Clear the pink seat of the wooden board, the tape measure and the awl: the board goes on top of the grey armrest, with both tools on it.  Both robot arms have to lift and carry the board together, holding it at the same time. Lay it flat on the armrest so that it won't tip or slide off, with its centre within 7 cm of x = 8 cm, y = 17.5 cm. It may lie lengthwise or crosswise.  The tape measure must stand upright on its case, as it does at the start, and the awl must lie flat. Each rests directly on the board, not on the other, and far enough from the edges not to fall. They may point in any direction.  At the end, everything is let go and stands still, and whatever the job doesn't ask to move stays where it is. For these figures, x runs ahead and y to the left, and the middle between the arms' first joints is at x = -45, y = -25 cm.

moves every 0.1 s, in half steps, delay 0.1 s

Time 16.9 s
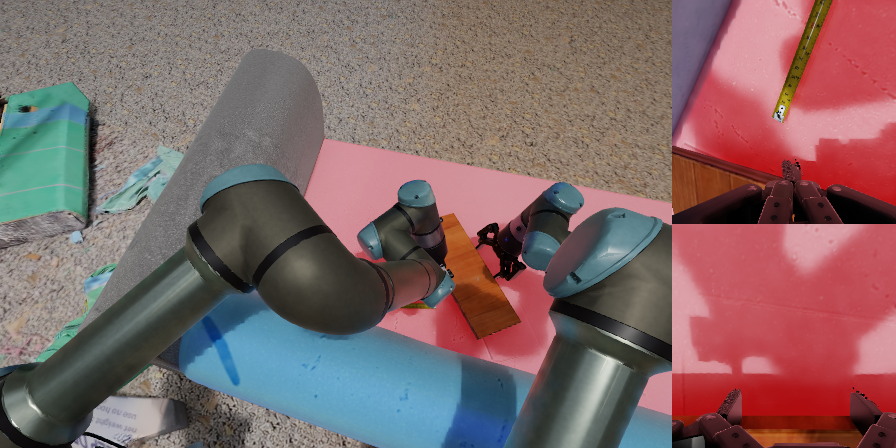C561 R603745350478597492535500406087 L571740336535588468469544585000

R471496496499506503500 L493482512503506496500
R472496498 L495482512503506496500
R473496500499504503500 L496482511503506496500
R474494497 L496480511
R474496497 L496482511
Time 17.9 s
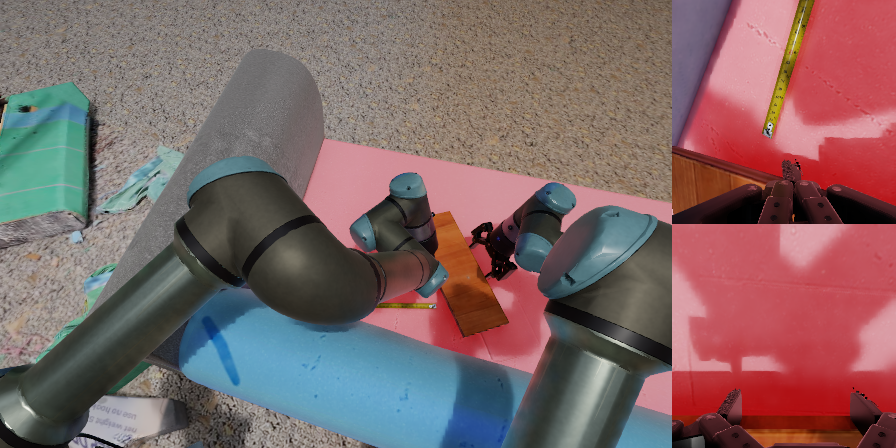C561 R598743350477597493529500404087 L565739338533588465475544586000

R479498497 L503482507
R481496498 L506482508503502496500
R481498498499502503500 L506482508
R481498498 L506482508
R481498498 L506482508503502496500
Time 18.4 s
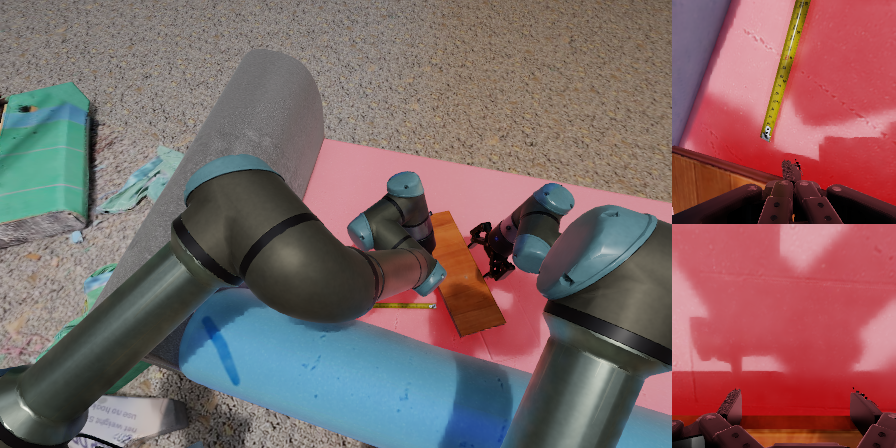C561 R597743350477597494527501404087 L563739339533588465476544587000

R481496498 L505484506
R481496498 L506484508501504497500
R479496499499502503500 L504484509
R481498498 L504482509
R481498498 L505484506
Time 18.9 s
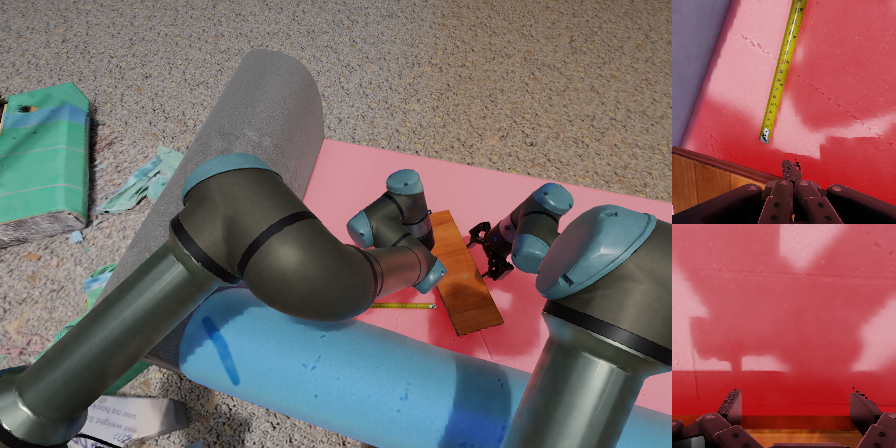C561 R596743350477597494526501404087 L562738339532588464478544587000

R479498499 L505484506502502495500
R482498500 L508484507502502495500
R484498499 L510484506
R486498498 L512484505
R486498498 L512484505
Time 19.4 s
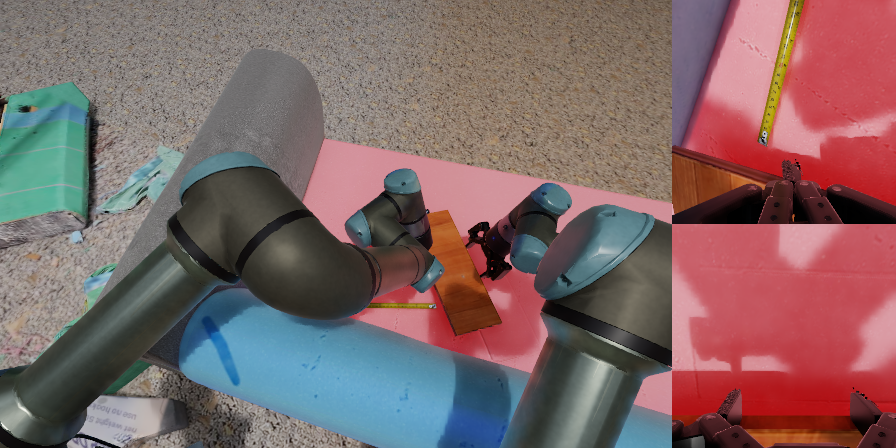C561 R595743350477597494525501403087 L561738340532587464479544587000

R486498498 L512484505
R486498498 L512484505
R486498498 L512484505
R486498498 L512484505
R486498498 L512484505
R486498498 L512484505
R486498498 L512484505
R486498498 L512484505
R486498498 L512484505
R486498498 L512484505
R477492498498502501500 L501478506
R468486498 L490472507503504496500
R468484498 L490472507
R467484501499502503500 L491472509
R464484500 L488472508501502497500
R466486499 L490472507
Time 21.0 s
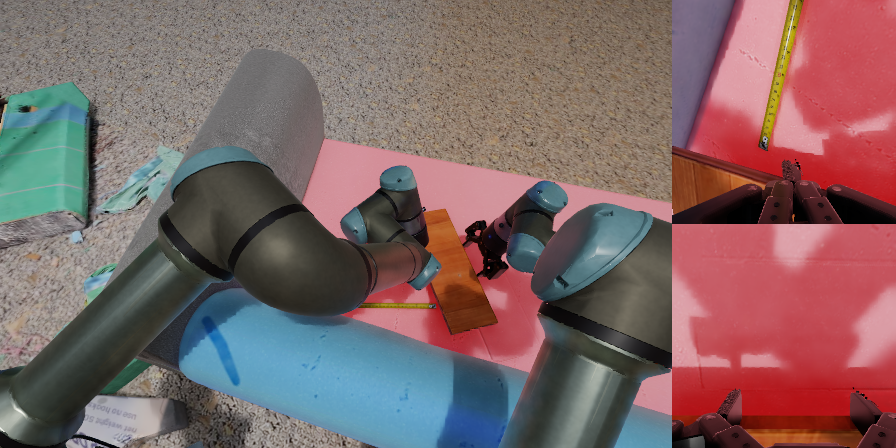C561 R591741350477597494523500403087 L558736340531588463480544588000

R467484501501500502500 L490472507501504497500
R464482500501502502500 L488472508
R467484501 L490474507
R466484499 L490474507500502496500
R464484500499502503500 L488472508500504496500
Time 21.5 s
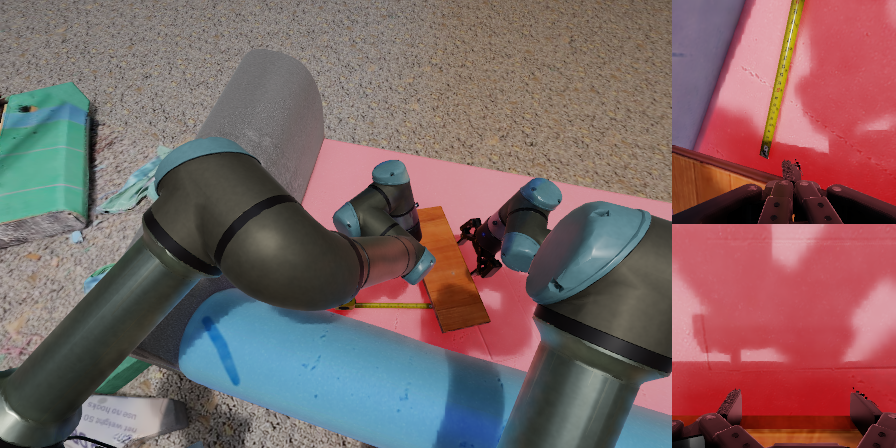C561 R587738350477597495522500402087 L553733341531588463481544588000

R466484499 L490472507
R468484498 L490472507
R466482499499502503500 L488472508503504496500
R467484501 L490474507
R467484501 L491474509
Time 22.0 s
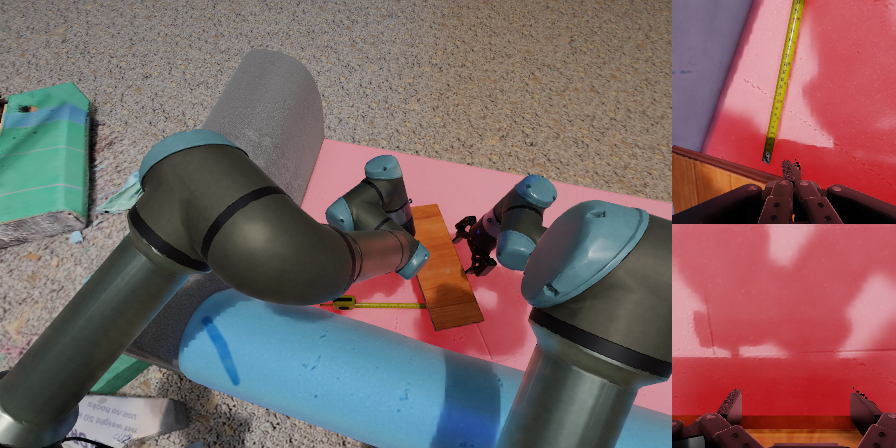C561 R582735350477597495520500402087 L548730342530587461484544588000

R464484500499502503500 L487474506501502497500
R466484499 L490474507
R466484499 L490474507501504497500
R466482499501502502500 L487474506
R466484499 L490474507
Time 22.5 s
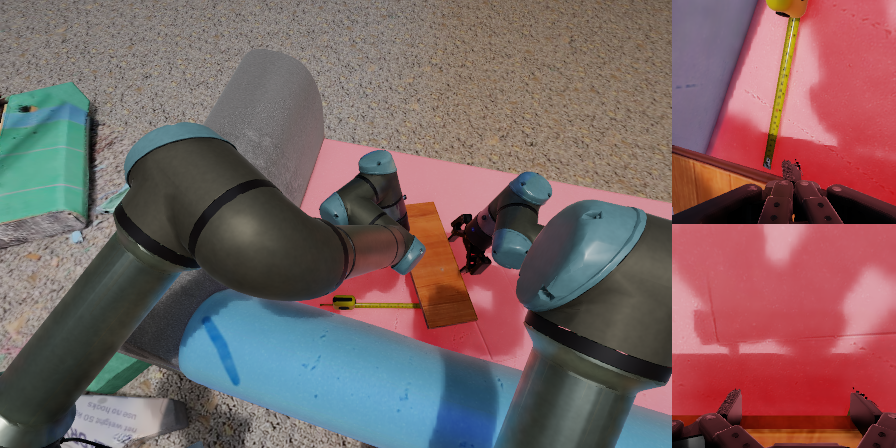C561 R578732351477597495518499402087 L544727342529587461485545588000

R466484499 L488474508501502497500
R465482501499502503500 L488474508501504497500
R467484501 L490474507
R466484499 L490474507
R464482500 L487474506501504497500
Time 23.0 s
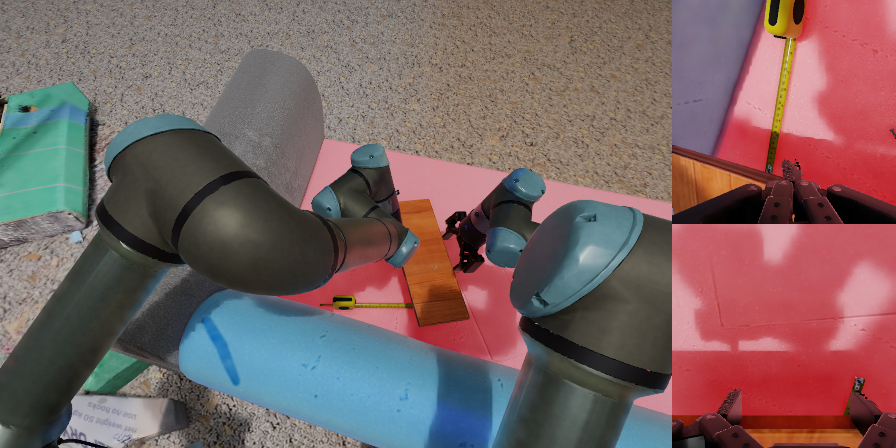C561 R574729351477597495515499401087 L539724343528587460487545589000

R466482499501502502500 L489474505
R466484499 L490476507
R463484498 L487474506501502497500
R465484501 L490474507
R466484499499502503500 L490474507502504495500
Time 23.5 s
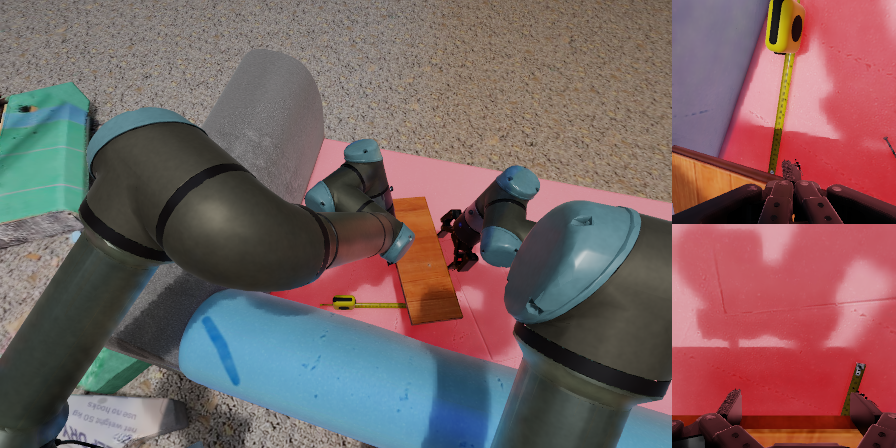C561 R570726351477597496514499401087 L535722344527587459488545589000

R464482500 L488474508
R466482499 L490476507
R466482499499502503500 L490476507501502497500
R463482498 L487474506
R466484499 L487474506501504497500
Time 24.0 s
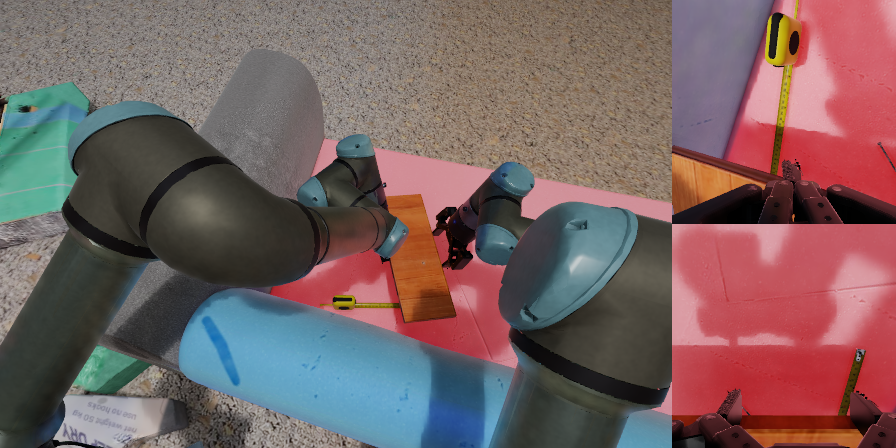C561 R565723351476597496512499401087 L531718345527587459491545589000

R466484499501502502500 L489476505
R466482499 L487476506501504497500
R467482501 L490476507
R467482501 L490474507
R463482498499502503500 L487476506501504497500
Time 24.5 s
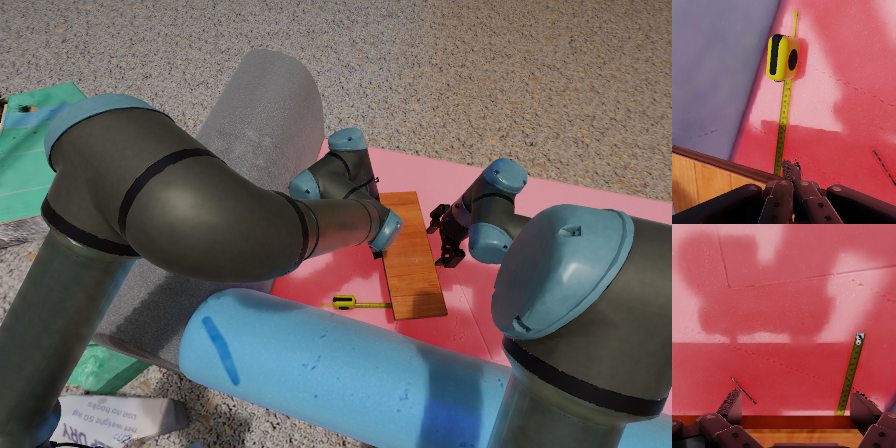C561 R561720351477597497510499401087 L526715345526587458492545589000

R466484499 L489476505
R466484499 L488476508
R464482500501502502500 L487474506501502497500
R466482499 L489476505
R466482499 L489478505501504497500
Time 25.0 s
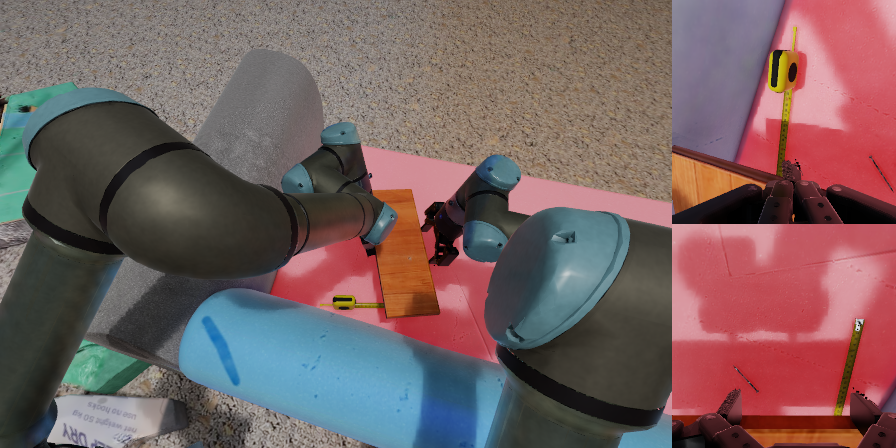C561 R556717351476597497508499400087 L521712346525587457494546589000

R464482500499502503500 L487476506
R464482500 L487476506
R464482500 L489476505501502497500
R464480500 L487476506501504497500
R467482501 L489478505
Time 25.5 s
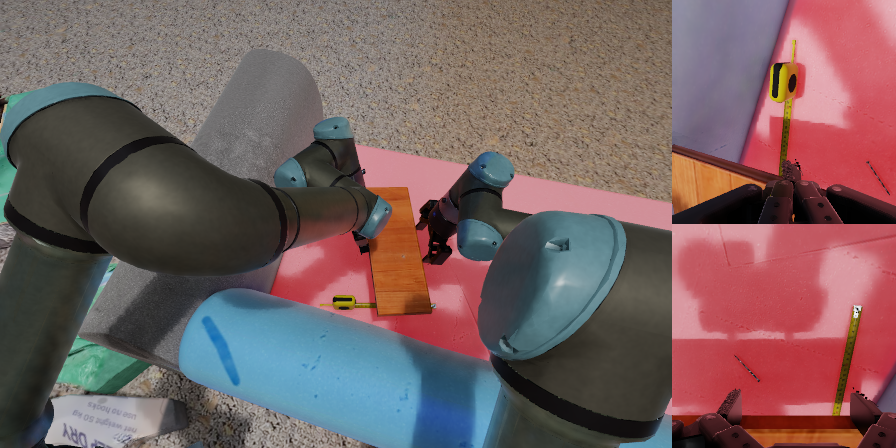C561 R552715351476597497506498400087 L517710347524587457496546589000

R475488499 L498484505
R483496497 L506488504
R486496498 L508488503
R486496498 L509488505
R486496498 L511490504
R486496498 L511490504
R486496498 L511490504
R486496498 L509490505
R486496498 L509490505
R486496498 L511490504
R486496498 L511490504
R486496498 L511490504
R486496498 L511490504
R477490498501502502500 L500484504
R467484501 L489478505503502496500
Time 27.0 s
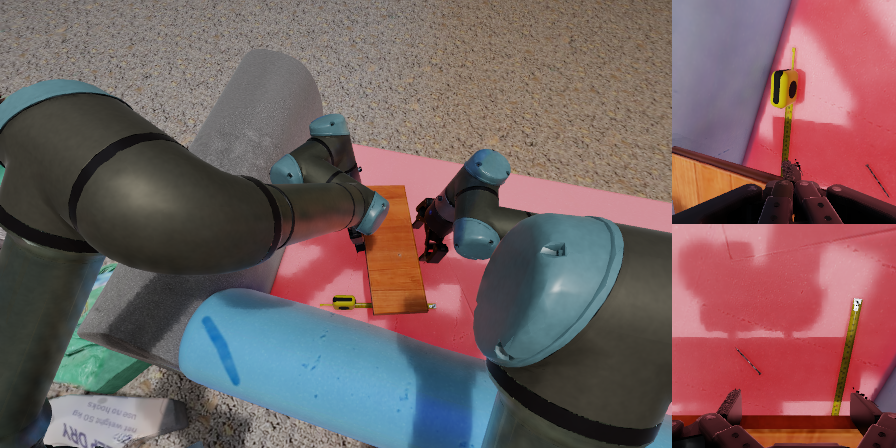C561 R550713351476597497506498400087 L515708347524587456497546589000

R467482501 L489476505
R465482501499502503500 L487476504501504497500
R465478501 L487476506
R467480501 L487478506
R468478502501502502500 L490478507500504496500
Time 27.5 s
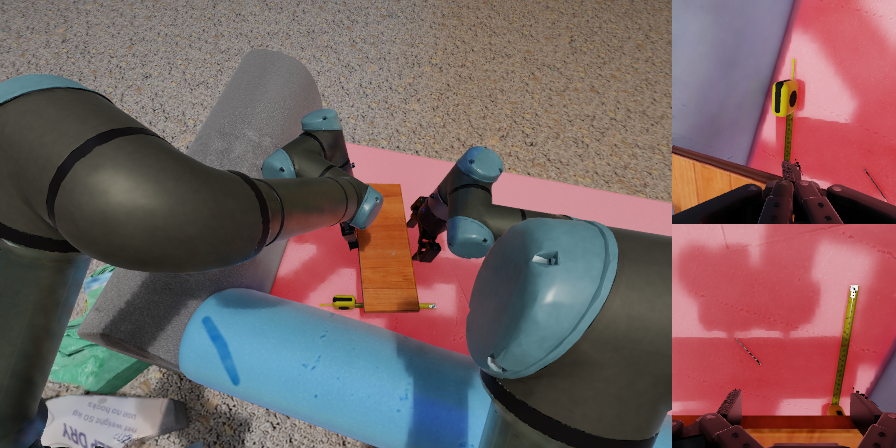C561 R546711351476597497503498400087 L510705348523587456498546589000

R464480500 L487476504
R467482501 L489478505
R470482501 L491476504
R464482500501502502500 L487478504501504497500
R467482501 L487478506
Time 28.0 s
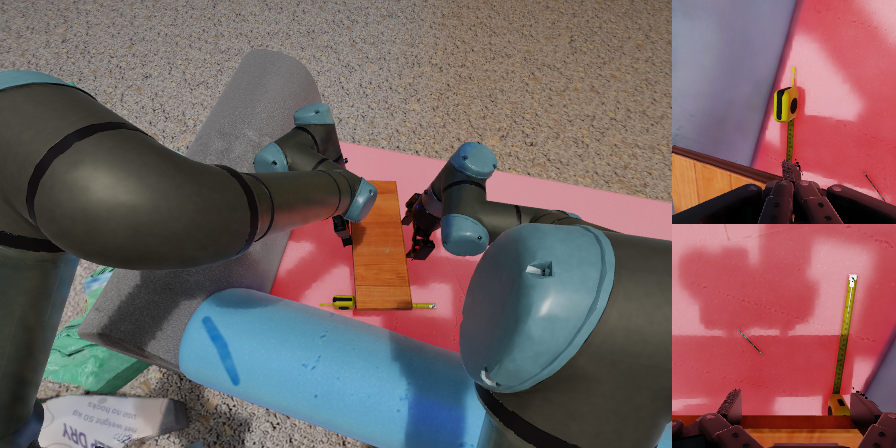C561 R542708351476597497502498400087 L506703349523586455500546589000

R467480501 L487478506
R466478503501502502500 L487476506501502497500
R468480502 L489476505
R467482501 L489478505
R465480501502502504500 L487478504501504497500
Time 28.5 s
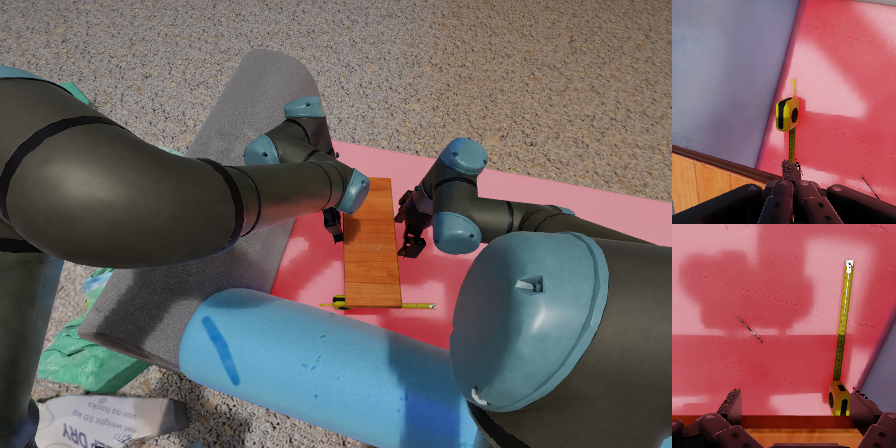C561 R537705351476597498499498400087 L502700349522586455502546589000

R467480501 L488478503
R467480501 L488478503
R465478501501500502500 L487478506501502497500
R467480501 L488480503
R467480501501502502500 L487480506
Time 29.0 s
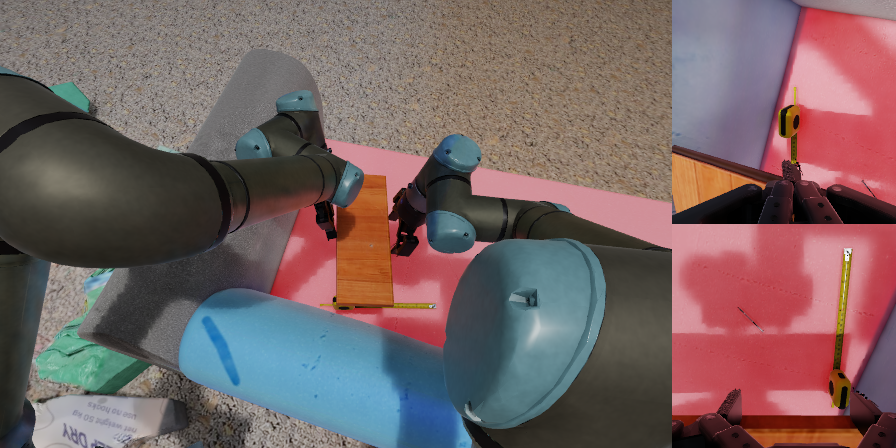C561 R533702351476597498498498400087 L498697350521586454504546589000

R467478501 L487476506501504497500
R467480501 L489478505
R467480501501502502500 L488478503
R465478501 L487478506
R467480501 L487478506501502497500
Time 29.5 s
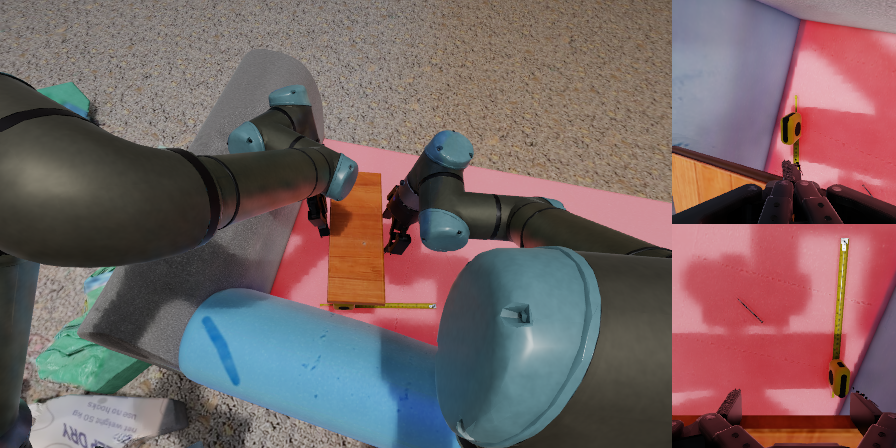C561 R528699351476597499495498400087 L493694351520586453506546588000

R467480501501500502500 L488480503
R465478501501502502500 L487478506501504497500
R468480502 L489478505
R467480501 L489478505
R465478501501502502500 L487478506501504497500
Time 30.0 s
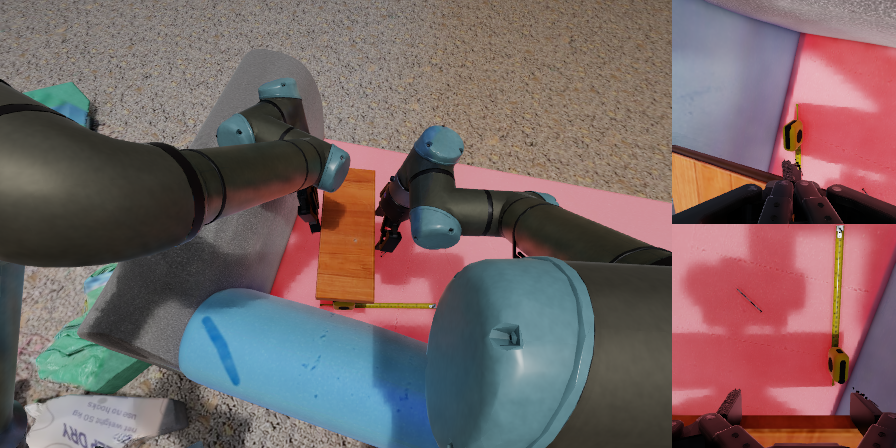C561 R524696351476597499493498400087 L488691352519586453507547588000

R467478501 L489480505
R465480501 L487480506
R466476503501500502500 L487476506501502497500
R468478502 L489478505
R467478501501502502500 L489478505
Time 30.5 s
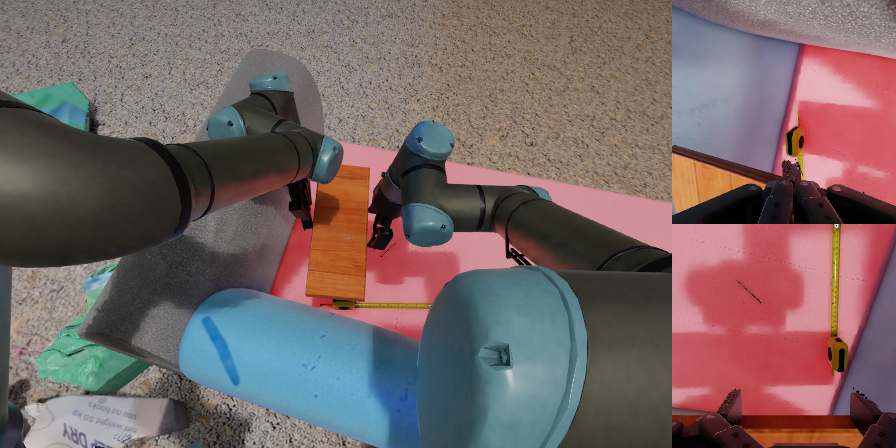C561 R519693352476597499491497400087 L484688352518586452509547588000

R465478501 L487478506501502497500
R467480501 L487478506
R467480501501502502500 L489480505501504497500
R465478501 L487478506
R467478501 L489478505
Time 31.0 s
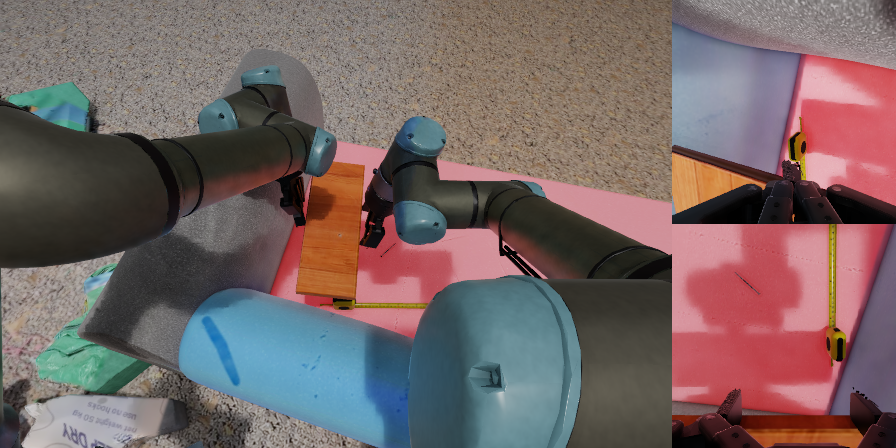C561 R515691352476597500489497401087 L479685353517586452511547588000

R468478502 L489478505501502497500
R465478501501502502500 L487478504
R467478501 L489480505501504497500
R467478501 L489478505
R465476501502502504500 L487478506501504497500
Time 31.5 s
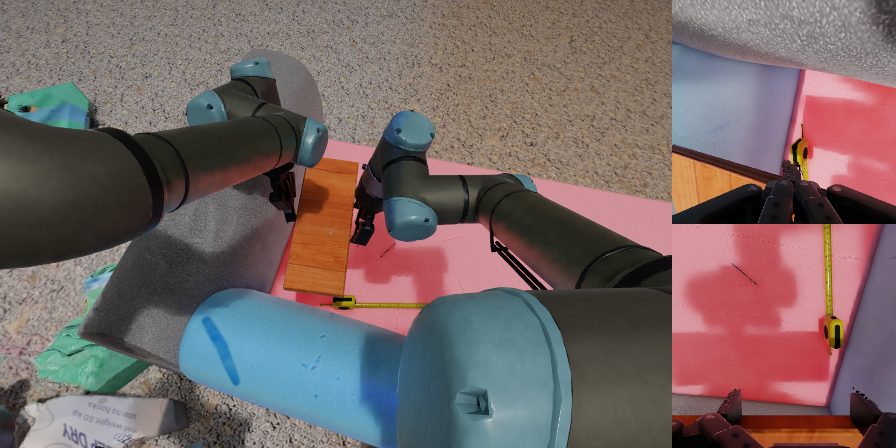C561 R510688352476597500487497401087 L475682354517586452512547587000

R467478501 L489480505
R467478501 L489480505
R465476501 L487478504501502497500
R465478501501500502500 L487480504
R467478501 L489480505501504497500
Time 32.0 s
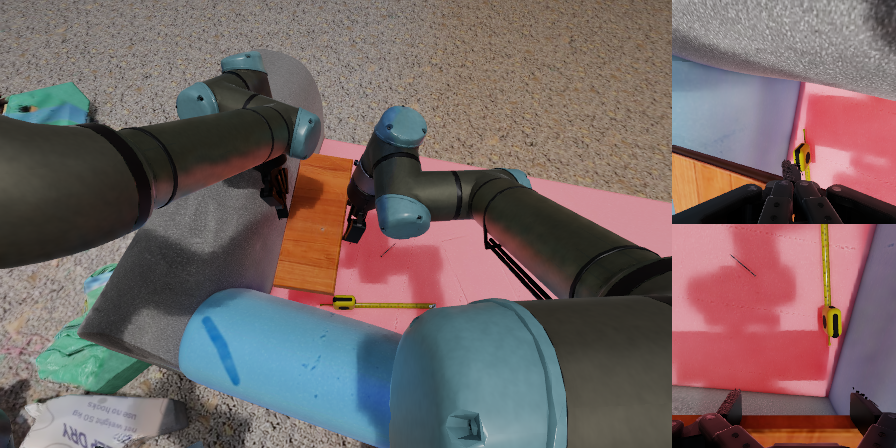C561 R506685352476597500486497401087 L471680354516586451514547587000

R467476501501502502500 L487478506
R467478501 L489480505
R476484501 L497486504
R485490501 L508492503
R487492500 L508492503
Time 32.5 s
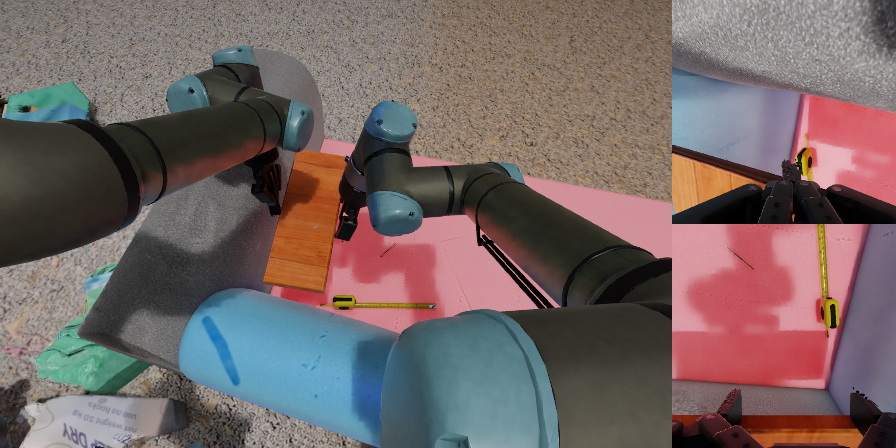C561 R502682352476597500484496401087 L467677355515586451515547587000

R487492500 L508492503
R487492500 L507492501
R487492500 L509492500
R487492500 L509492500
R487492500 L509494500
R487492500 L509494500
R487492500 L509494500
R487492500 L509494500
R487492500 L509494500
R487492500 L509494500
R478486500501500502500 L499488503499502498500
R468478502 L488480503499504498500
R468478502501502502500 L488480503
R467478501 L487482504
R467476501503502501500 L487480504501502497500
R468478502 L488480503
R468478502501502502500 L488480503501504497500
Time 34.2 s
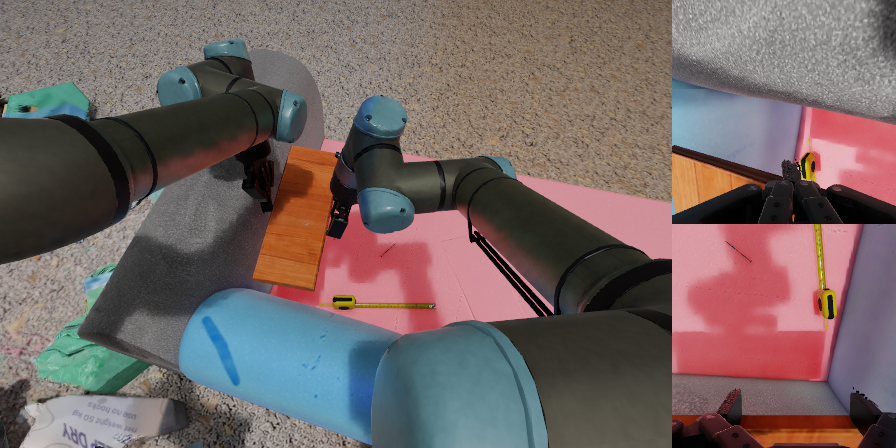C561 R498680352476597500482496402087 L463675356514585450517548586000

R467476501 L487478504
R467478501 L488480503
R468476502504502503500 L487480504501502497500
R465476501 L487480504
R468476502 L487480504
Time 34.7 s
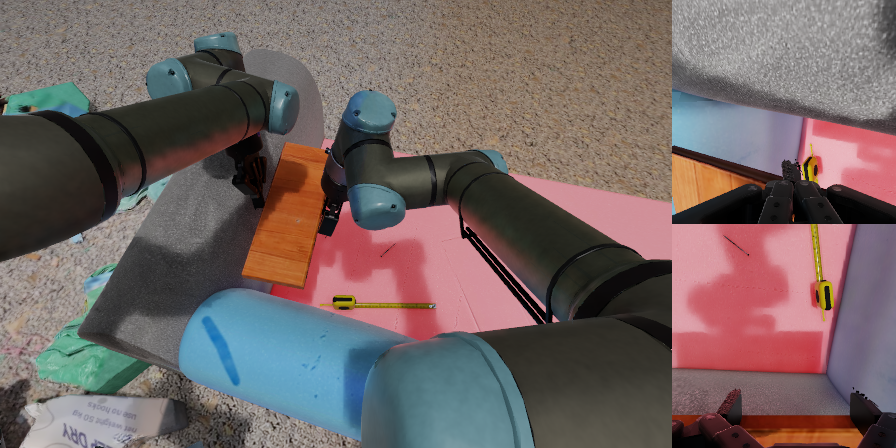C561 R493677352476597501480496402087 L458672357513585450519548586000

R468476502501502502500 L488480503500502500500
R467476501 L487480504499504498500
R468478502 L488482503
R468478502 L488482503
R465478501501502502500 L485480505502502499500
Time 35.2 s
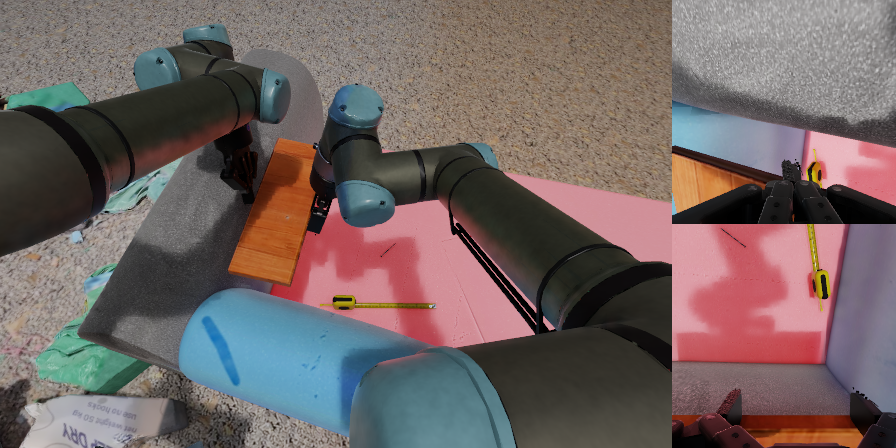C561 R489674352476597501478496402087 L454669357512585449521548585000

R467480501 L487482504
R465478501 L487482504
R465480501502500504500 L486482503501502497500
R467480501 L486482503
R467482501 L486484503
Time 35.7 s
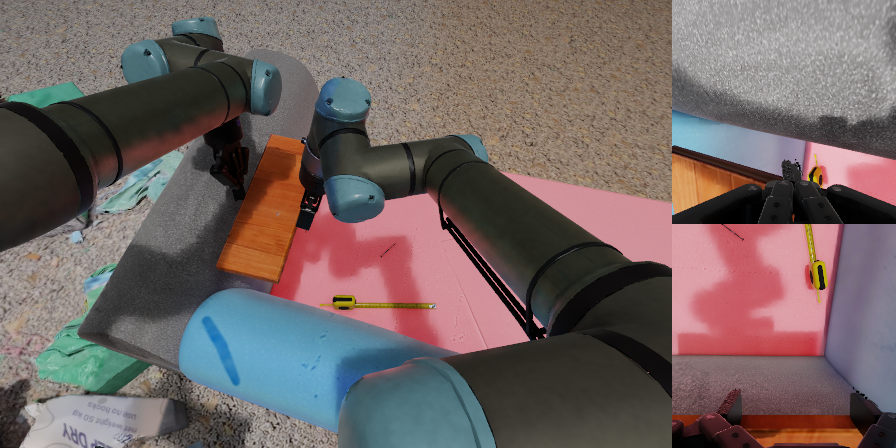C561 R484671352476597501477496403087 L449666358511585449522548585000

R465480501503502501500 L484482503501502497500
R467482501 L486484503
R467484501 L486486503
R463482502 L482486504
R465486501 L484488503499502498500
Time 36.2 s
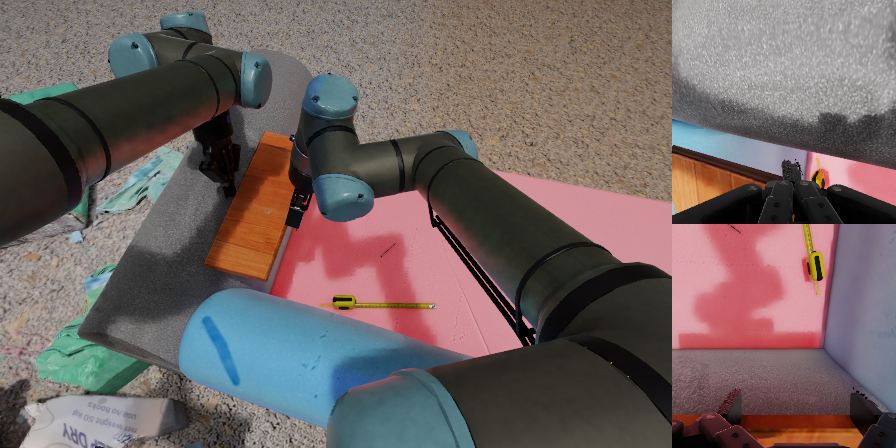C561 R479669353476597502475496403087 L444664359511586449523547585000

R467490501 L486486503
R464490500499500503500 L484488503
R466488499 L485490501
R464488500 L483490502
R464488500501500502500 L481488502501502497500
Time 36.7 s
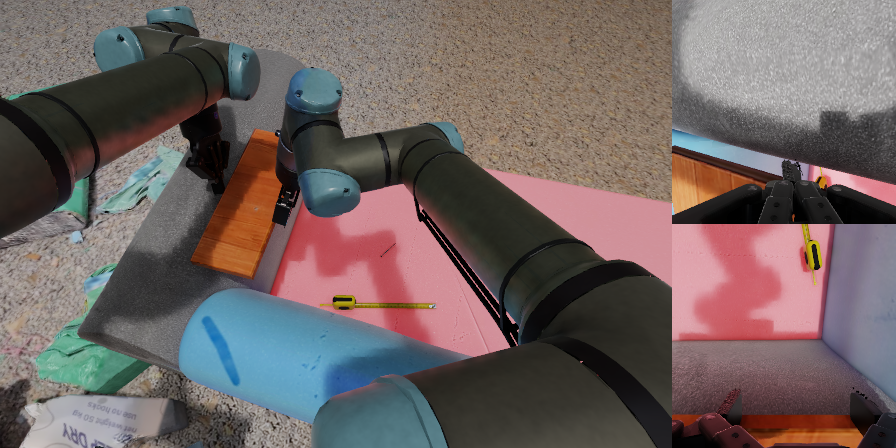C561 R474667353476597502474496403087 L439663359510585449524548584000

R464490500 L483490502
R467492501 L486490503
R464494500 L483490502
R466494499 L485492501
R464494500 L483490502
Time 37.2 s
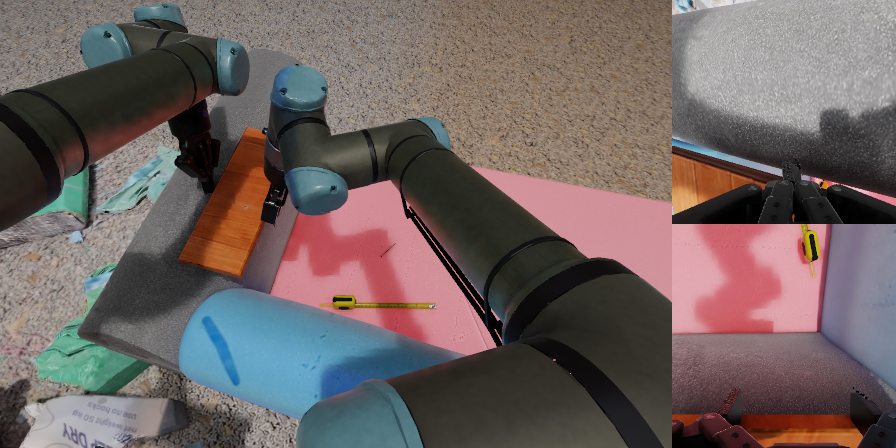C561 R469666353476597502474496404087 L434662360510585449525548584000

R462494500 L481492502
R464494500 L483492502
R466494499 L483492502
R463494498501500502500 L481492502
R466494499 L483492502
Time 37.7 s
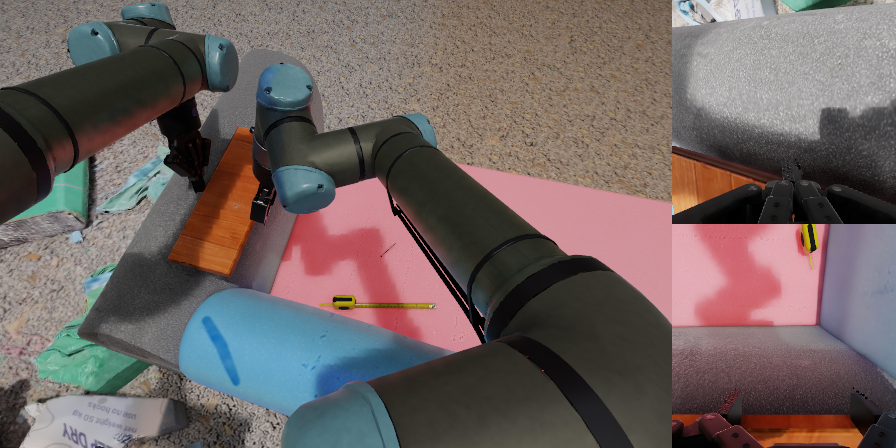C561 R464665353476597502474496404087 L429661360510585449525548584000

R466494499 L483492502
R464496500 L482494500
R466496499 L483494502
R466496499 L485494501
R464494500 L481494502
